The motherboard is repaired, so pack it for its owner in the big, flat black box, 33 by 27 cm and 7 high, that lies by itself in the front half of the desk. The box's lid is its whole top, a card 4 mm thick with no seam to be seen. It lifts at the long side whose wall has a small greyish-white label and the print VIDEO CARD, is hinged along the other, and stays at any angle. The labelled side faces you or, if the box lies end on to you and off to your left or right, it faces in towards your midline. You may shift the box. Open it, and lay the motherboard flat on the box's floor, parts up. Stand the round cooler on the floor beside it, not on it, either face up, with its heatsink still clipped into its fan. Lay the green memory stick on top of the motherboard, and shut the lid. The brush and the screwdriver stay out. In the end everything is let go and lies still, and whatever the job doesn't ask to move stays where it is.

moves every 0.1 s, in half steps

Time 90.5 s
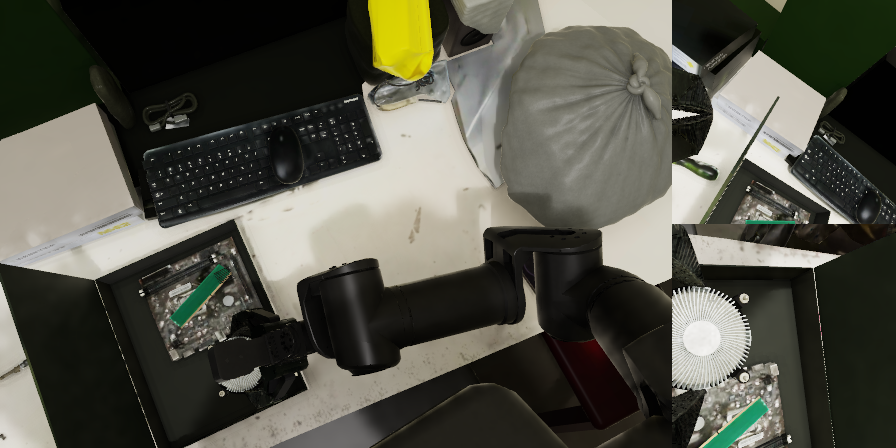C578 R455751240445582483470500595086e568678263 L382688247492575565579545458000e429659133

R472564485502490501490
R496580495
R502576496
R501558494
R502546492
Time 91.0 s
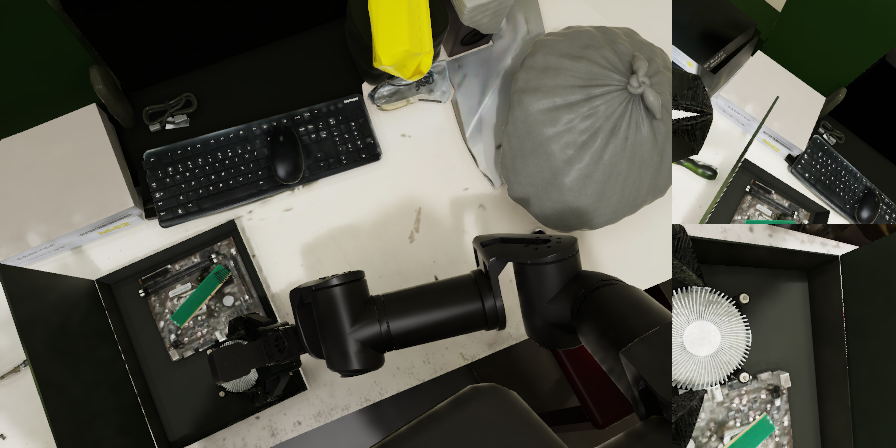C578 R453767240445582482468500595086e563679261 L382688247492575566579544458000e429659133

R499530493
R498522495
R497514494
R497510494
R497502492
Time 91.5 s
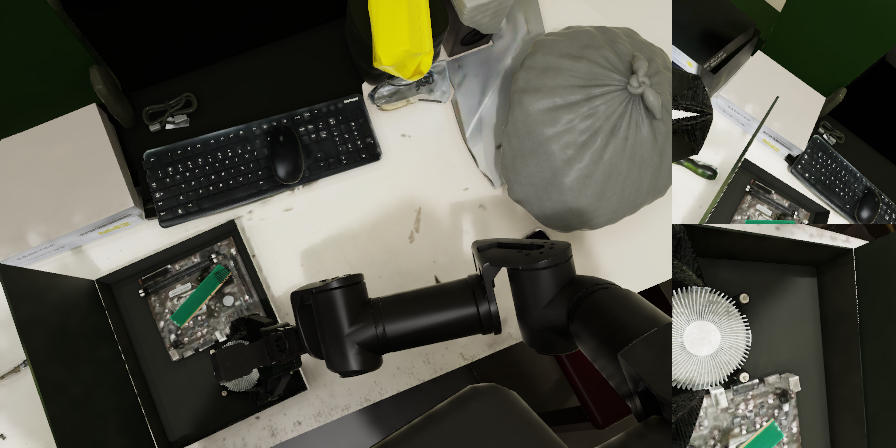C578 R453772240446582482468500595086e562680260 L382688247492575566579544458000e429659133

R499500493
R498498495
R498498495
R497498496
R497498496
R498498495
R498498495
R497498496
R497498496
R497498496
R498500495
R498500495
R497500496500500500514
R497500496500500500510
R499500497500500500508
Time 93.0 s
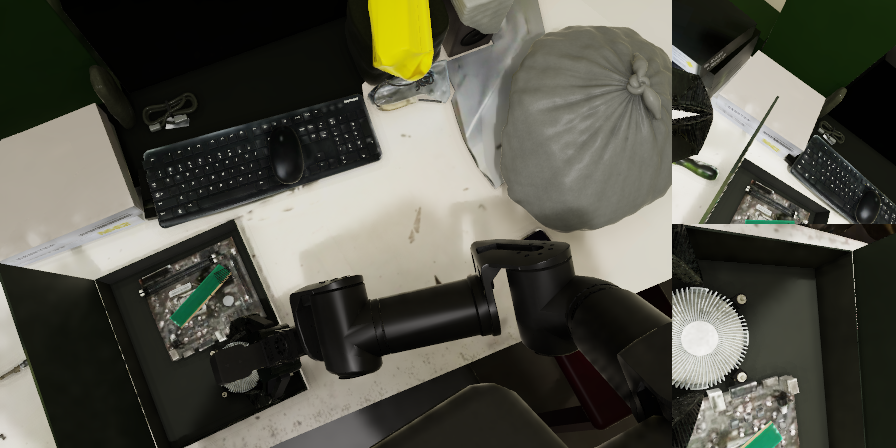C578 R452772239446582481468500595092e562680260 L382688247492575566579544458000e429659133

R501500498500500500505
R501488498
R501476498
R500452500
R500434504
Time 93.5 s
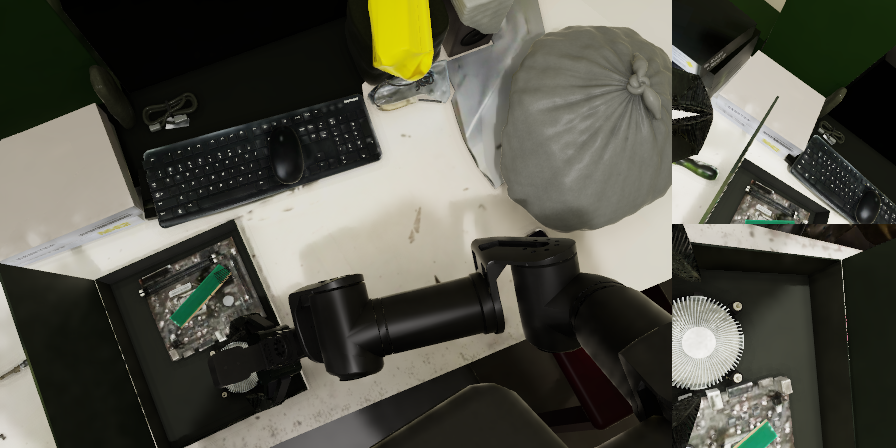C578 R453765238446582481468501595095e563679261 L382688247492575566579544458000e429659133

R495428504
R495434504
R498452504
R498466504
R501486503
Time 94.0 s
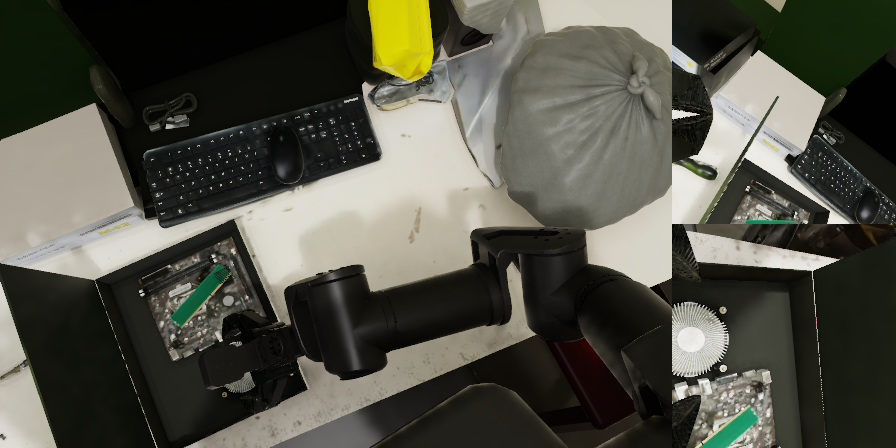C578 R452753238446582481468500595095e565678264 L382688247492575566579544458000e429659133

R499496502
hold
hold
R515498510 L505518503
R529496517 L509536505
R547492527 L518558505
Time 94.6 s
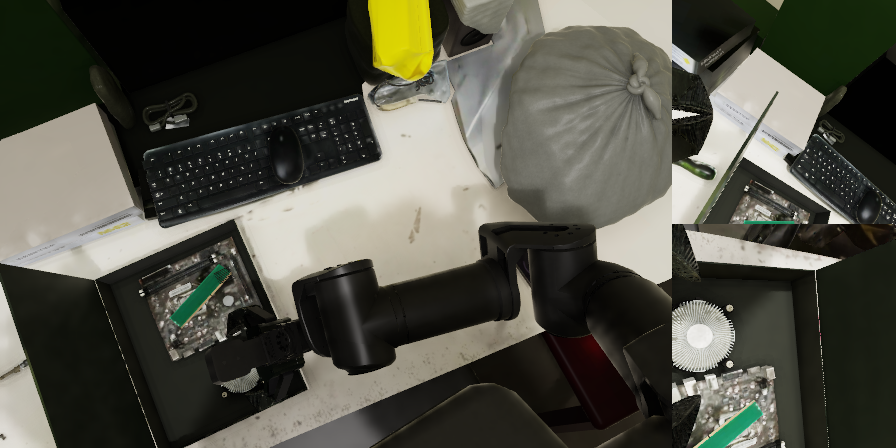C578 R456751241445581481467500595095e569677266 L383692248492575566579545459000e430660133

R558490532 L521572507
R572490540 L545566517
R579490543 L564552524
R586490547 L591528538495502497500
R590488549 L605512545491502495500
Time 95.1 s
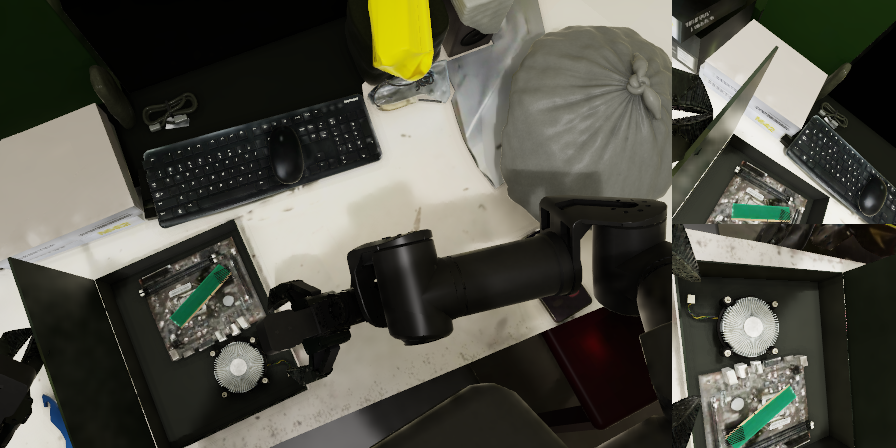C578 R474748251445581481467500595095e586671271 L398705254493577563581542458000e432663136

R593488551 L609508554491504495500
R593488551 L607518554491502495500
R590490549 L604532552489502494500
R586490547 L602540551488504494500
R574492541 L594552549488504494500
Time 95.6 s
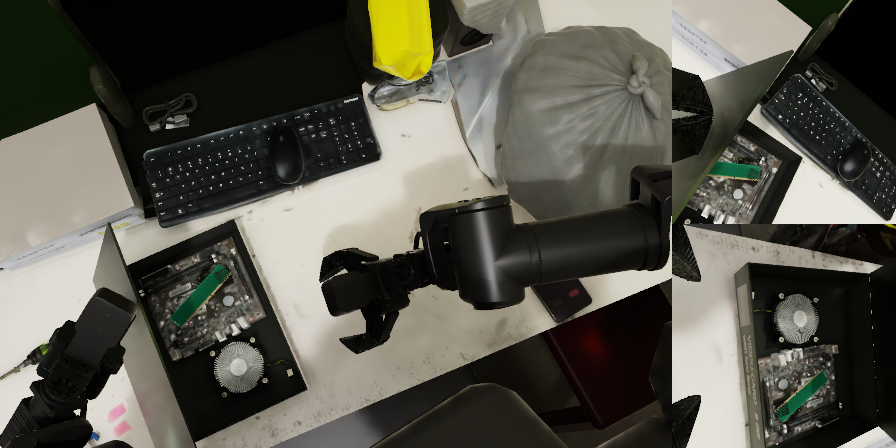C578 R494744262445581481467500595095e606660275 L423714265497584554583533454000e426668153

R566492534 L589562546489504494500
R551494524 L579576539488502494500
R541496521e534478491 L570584534487502495500
R526498511e521488490 L555594529487500495500
R518500505 L549600523486500493500
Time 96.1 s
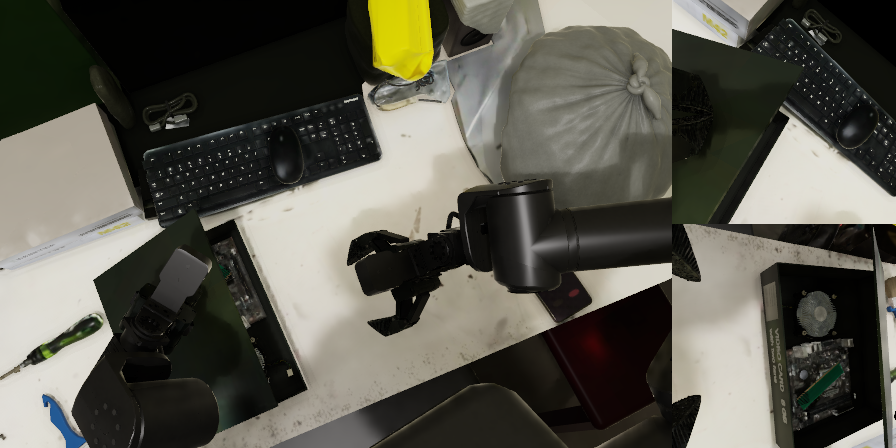C578 R504742268445582482468500595095e615653274 L441735274502589545584523450000e432677170

R509500500 L542600519488500494500
R504500500 L535598518488500496500
L537580519492500498500
L542564524
L531544518
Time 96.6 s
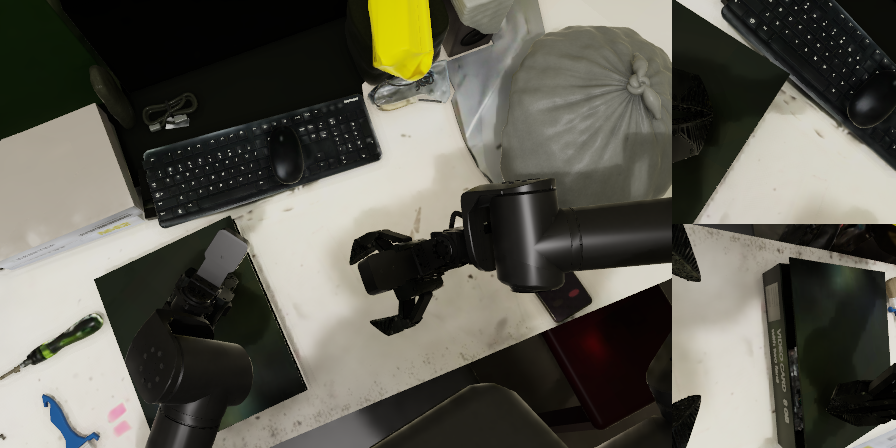C578 R504742268445582482468500595095e615652274 L450754279505592539584518449000e441682178

L515532506
L504522500
L504520497
L501514498
L499508497
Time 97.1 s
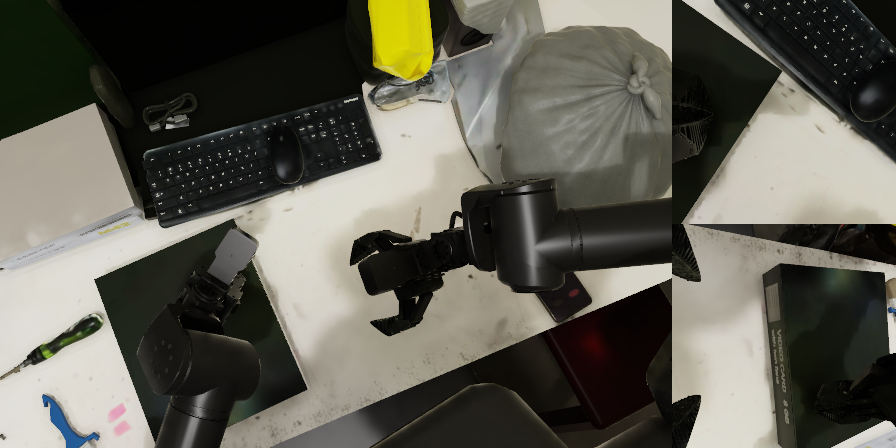C578 R505742268445582481468500595095e615652274 L452759280505592539584518448000e444683179

L499504497
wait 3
L499466497500500500540
L501428498500500500540
L500404509502500501540
L499400511504502502540
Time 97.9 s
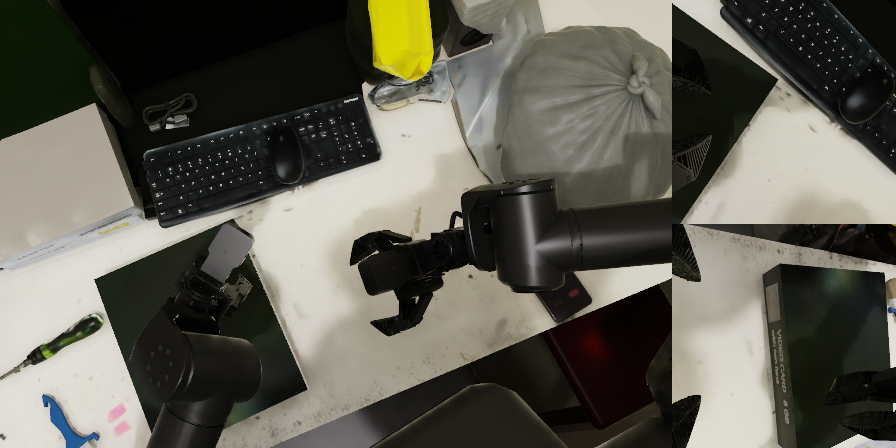C578 R505742268445582481468500595095e616652274 L452747279505593538585516449042e440681181

L497412510504502502540
L497424510504502502540
L498444508502502501532
L497460505502502501520
L498478504502500501509e502500505
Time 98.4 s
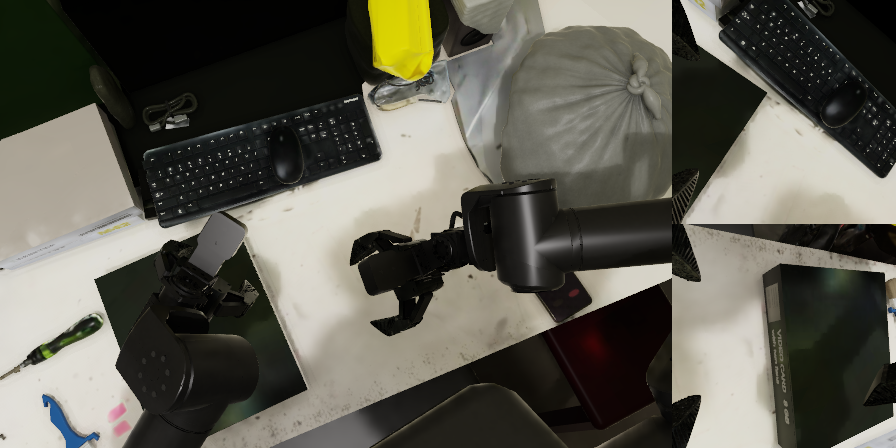C578 R505742268445582481468500595095e616652274 L452733280505592538584517448092e434677185

L498490504e509504500
L504502500
hold
hold
hold
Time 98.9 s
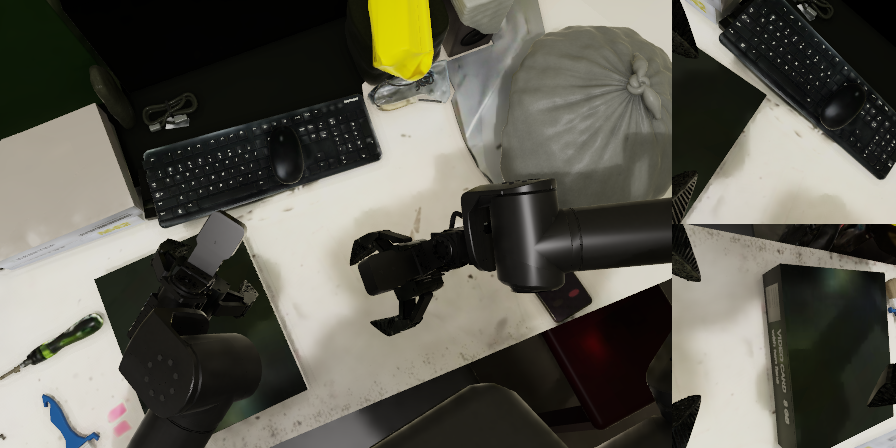C578 R505742268445582481468500595095e616652274 L452733280505592539584517449094e435678185

hold
hold
hold
hold
hold
